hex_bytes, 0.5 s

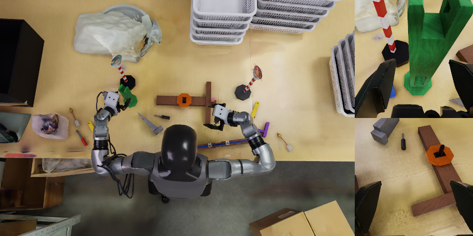R 137 1197 274, -79 57 22, 29 4 96, 81. L -246 1205 366, 41 51 76, 88 -2 -47, 61. Camera 1340, 0 98 22, 100 0 0

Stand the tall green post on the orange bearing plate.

8008008008008008000007548349028207FD809446
